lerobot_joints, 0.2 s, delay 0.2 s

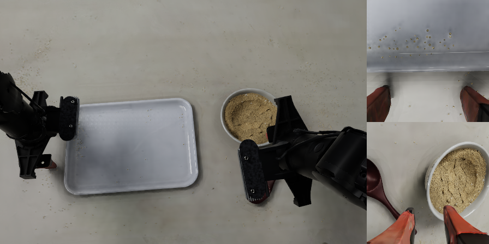R joints 36 79 -40 -18 33 -50, 259 -154 106, 44 8 -90, 88 16 44, 30. L joints -6 108 -56 -7 44 91, 312 260 16, 2 -6 -100, -100 1 -2, 67. Camera 64 9 642, 42 -2 -91, -4 -100 0
{"right_j1.pos": 36.1, "right_j2.pos": 79.0, "right_j3.pos": -40.0, "right_j4.pos": -18.4, "right_j5.pos": 33.3, "right_j6.pos": -50.4, "right_grip.pos": 30, "left_j1.pos": -6.0, "left_j2.pos": 107.8, "left_j3.pos": -56.2, "left_j4.pos": -7.2, "left_j5.pos": 43.8, "left_j6.pos": 91.5, "left_grip.pos": 67}

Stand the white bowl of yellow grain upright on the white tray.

{"right_j1.pos": 35.3, "right_j2.pos": 83.2, "right_j3.pos": -38.9, "right_j4.pos": -20.7, "right_j5.pos": 28.1, "right_j6.pos": -48.2, "right_grip.pos": 31, "left_j1.pos": -6.0, "left_j2.pos": 107.5, "left_j3.pos": -56.2, "left_j4.pos": -7.2, "left_j5.pos": 43.8, "left_j6.pos": 91.4, "left_grip.pos": 68}
